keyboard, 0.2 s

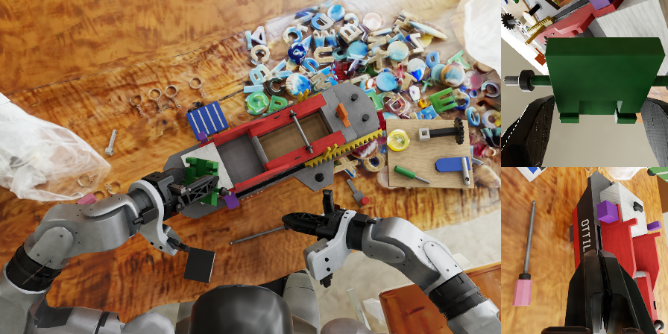R 63 723 78, -84 48 24, -22 -71 67, 0. L -81 671 138, 62 61 49, -78 55 30, 60. Camera 846, 0 97 23, 100 0 0

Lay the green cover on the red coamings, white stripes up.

L> d3 f1 s3 l1 x41
